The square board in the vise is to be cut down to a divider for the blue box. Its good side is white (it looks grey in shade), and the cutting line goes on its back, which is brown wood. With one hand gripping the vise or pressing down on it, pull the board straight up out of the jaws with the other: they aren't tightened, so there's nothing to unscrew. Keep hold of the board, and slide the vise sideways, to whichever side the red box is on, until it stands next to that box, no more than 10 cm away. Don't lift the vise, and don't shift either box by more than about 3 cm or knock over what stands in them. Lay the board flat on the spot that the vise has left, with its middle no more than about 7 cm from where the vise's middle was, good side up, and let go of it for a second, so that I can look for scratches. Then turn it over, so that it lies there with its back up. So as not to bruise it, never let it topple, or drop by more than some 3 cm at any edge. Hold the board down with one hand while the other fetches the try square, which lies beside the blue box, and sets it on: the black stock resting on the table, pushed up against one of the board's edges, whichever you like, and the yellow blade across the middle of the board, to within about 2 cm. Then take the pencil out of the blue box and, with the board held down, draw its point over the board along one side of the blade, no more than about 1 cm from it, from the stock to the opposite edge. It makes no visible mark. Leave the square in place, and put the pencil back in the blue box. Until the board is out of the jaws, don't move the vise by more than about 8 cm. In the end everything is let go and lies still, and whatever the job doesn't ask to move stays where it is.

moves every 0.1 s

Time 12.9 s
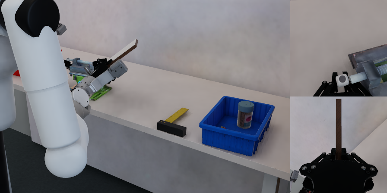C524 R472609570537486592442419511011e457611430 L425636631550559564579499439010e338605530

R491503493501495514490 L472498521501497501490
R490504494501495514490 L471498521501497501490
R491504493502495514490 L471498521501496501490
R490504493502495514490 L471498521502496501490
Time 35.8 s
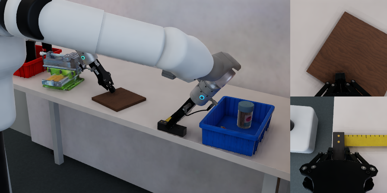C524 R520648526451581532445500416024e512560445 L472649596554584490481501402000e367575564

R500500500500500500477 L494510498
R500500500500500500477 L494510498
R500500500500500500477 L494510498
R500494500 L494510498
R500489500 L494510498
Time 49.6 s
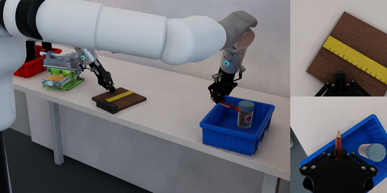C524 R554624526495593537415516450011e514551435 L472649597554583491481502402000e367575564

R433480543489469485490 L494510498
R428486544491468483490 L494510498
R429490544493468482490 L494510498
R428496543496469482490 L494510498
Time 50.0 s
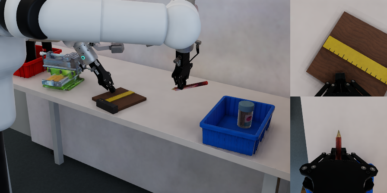C524 R527621543506597524451524416011e514547448 L472649597554583491481502402000e367575564

R429499544499470481490 L494510498
R429505543503472481490 L494510498
R429508542506473483490 L494510498
R429513539509474484490 L494510498
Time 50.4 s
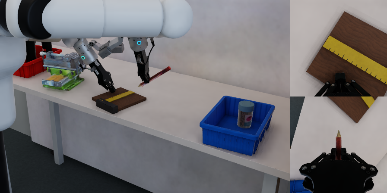C524 R499623562522591536495537407011e510547464 L472649597554583491481502402000e367575564

R428517538511476485490 L494510498
R442522526508482489490 L494510498
R458524517506487493490 L494510498
R481526508503494497490 L494510498
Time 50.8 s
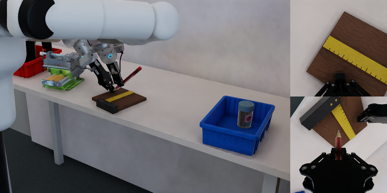C524 R479632572525582552523547415011e504552474 L472649597554583491481502402000e367575564

R493527502 L494510498
R501518501 L494510498
R500510500 L494510498
R500503501 L494510498
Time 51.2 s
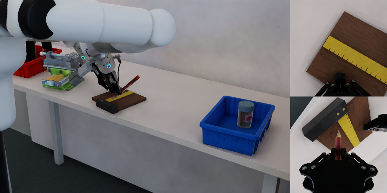C524 R478639572524582551523546415011e502556475 L472649597554583491481502402000e367575564

L494510498
R500498502 L494510498
R501498502 L494510498
R501498502 L494510498
R500498501 L494510498
L494510498
L494510498
L494510498
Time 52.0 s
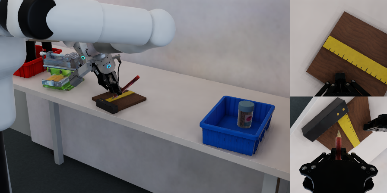C524 R478638573524582552523547415011e502556476 L472649597554583491481502402000e367575564

L494510498
L494510498
L494510498
L494510498
R499502500 L494510498
R498503499 L494510498
R494508497 L494510498
R491511495500500499490 L494510498
R491512495 L494510498
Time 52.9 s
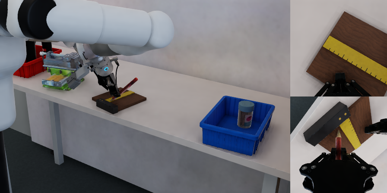C524 R476641572525582552523547415011e501557476 L472649597554583491481502402000e367575564

R494511497 L494510498
R498508498 L494510498
R499506498 L494510498
R501504500 L494510498
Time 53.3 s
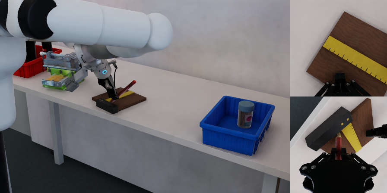C524 R475642572525581552523547415011e501559476 L472649597554583491481502402000e367575564

R503504502 L494510498
R508504505 L494510498
R511504508 L494510498
R514504509 L494510498
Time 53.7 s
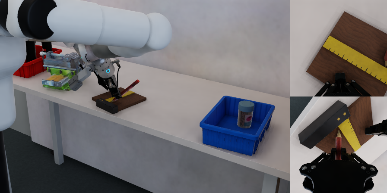C524 R478643575525581552524547415011e500559477 L472649597554583491481502402000e367575564

R514503510 L494510498
R514503510 L494510498
R513502510 L494510498
R513502511 L494510498
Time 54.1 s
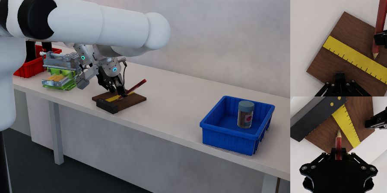C524 R483643579525582552524547415011e499559478 L472649597554583491481502402000e367575564

R513502511 L494510498
R513502511 L494510498
R513501511 L494510498
R513501511 L494510498
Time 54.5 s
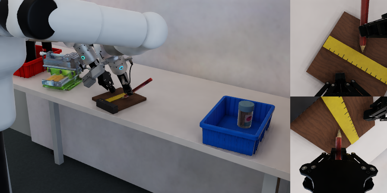C524 R488643584525582552524547415011e498559480 L472649597554583491481502402000e367575564

R513501511 L494510498
R513501512 L494510498
R513501512 L494510498
R512501511 L494510498
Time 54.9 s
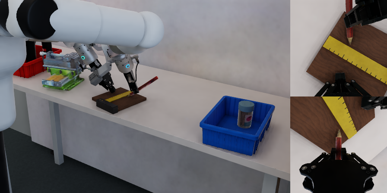C524 R493643589525582552524547415011e496559483 L472649597554583491481502402000e367575564

R512501511 L494510498
R512502512 L494510498
R512502512 L494510498
R512502511 L494510498
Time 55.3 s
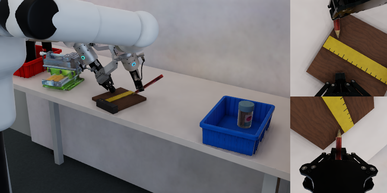C524 R498644594525582552524547415011e493559486 L472649597554583491481502402000e367575564

R512502511 L494510498
R511502509 L494510498
R510502508 L494510498
R507502505 L494510498
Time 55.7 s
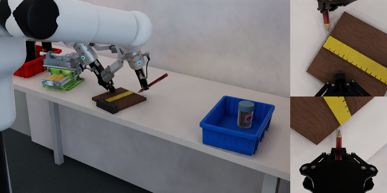C524 R502644597525582552524547415011e490560488 L472649597554583491481502402000e367575564

R503501503 L494510498
R500501501 L494510498
R499501501 L494510498
L494510498
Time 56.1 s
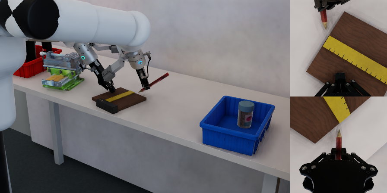C524 R503644598526582552524547415011e489560489 L472649597554583491481502402000e367575564

L494510498
L494510498
L494510498
L494510498
L494510498
L494510498
L494510498
L494510498
L494510498
L494510498
R502496498 L494510498
R503491497 L494510498
R510478492 L494510498
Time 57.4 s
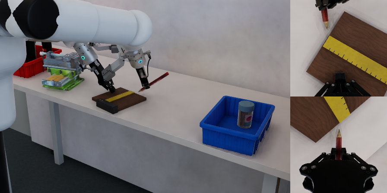C524 R503643598525582552524547415011e490559488 L472649597554583491481502402000e367575564

R513467489 L494510498
R526465478499508505490 L494508498
R535469468499516510490 L494506498
R548472457499522514490 L493493498
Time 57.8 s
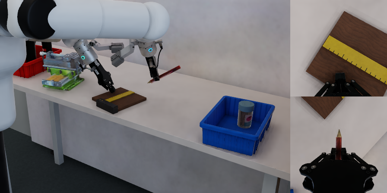C524 R514630586523586546505546412011e501552478 L471649596553584491481501402000e366575565

R550474451498525517490 L493480498499500501500
R553477447499527518490 L494466501499500495500
R551479446501527519490 L492459502499500490500
R551484442502527520490e517503453 L487463503499500490500
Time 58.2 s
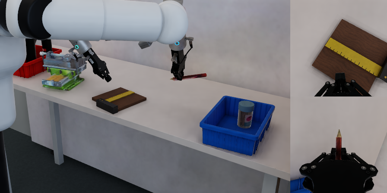C524 R534621564514591538458540418011e510549461 L467636596560579489481501402000e357574567

R551488441502527520490e513504454 L488467502498500491500
R548495439504527520490 L492477501499500494500
R549497438505527520490 L495486500499500496500
R549504436506526520490 L498494499
